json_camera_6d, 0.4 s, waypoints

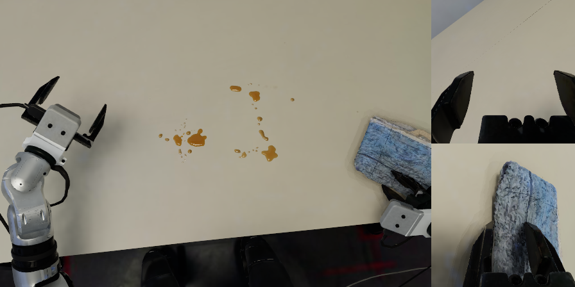R 337 73 899, -40 -55 73, 35 -83 -43, 30. L -227 -80 781, 34 -80 50, 82 51 25, 83. Camera 905, 0 -28 -96
{"right": {"position": [0.337, 0.073, 0.899], "rotation": [-0.846, -0.078, -0.527, 0.346, -0.832, -0.433], "gripper": 0.030}, "left": {"position": [-0.227, -0.080, 0.781], "rotation": [0.453, -0.322, -0.831, 0.825, 0.506, 0.253], "gripper": 0.083}}

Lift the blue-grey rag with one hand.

{"right": {"position": [0.337, 0.074, 0.905], "rotation": [-0.850, -0.077, -0.521, 0.339, -0.838, -0.428], "gripper": 0.000}, "left": {"position": [-0.228, -0.080, 0.782], "rotation": [0.456, -0.323, -0.829, 0.824, 0.504, 0.257], "gripper": 0.083}}
